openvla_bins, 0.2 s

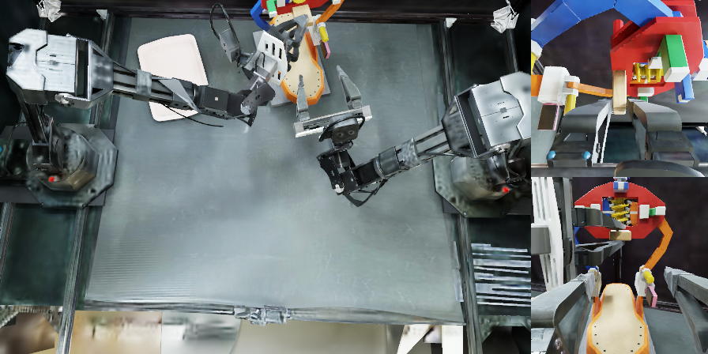R 109 -202 826, -23 -97 -2, 97 -23 1, 69. L 75 -305 823, 52 -82 23, -1 -28 -96, 14. Camera 937, 1 -28 -96

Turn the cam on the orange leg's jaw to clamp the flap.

128 128 128 128 128 128 255 127 129 131 128 128 128 0
